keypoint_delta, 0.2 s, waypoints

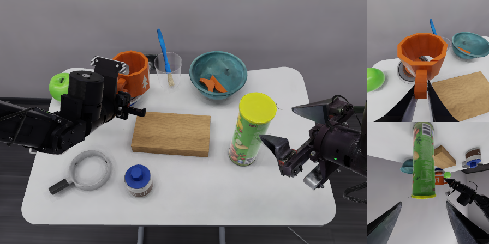R 173 488 299, -55 51 66, -77 0 -64, 87. L -152 590 446, 25 57 78, 95 1 -30, 15. Camera 708, -1 85 53, 100 1 0

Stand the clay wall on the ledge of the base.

R499499500503500504497500498 L479496516488488513516488503
